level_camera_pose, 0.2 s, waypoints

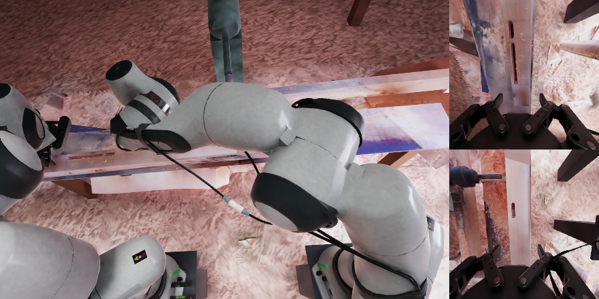R -271 748 419, 3 100 0, 5 0 -100, 89. L -692 756 394, -25 97 -1, 4 1 -100, 90. Camera 910, -8 89 45, 100 9 0
R432687355503600500505500400089 L327689349475597499504501400090

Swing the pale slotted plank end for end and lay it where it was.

done
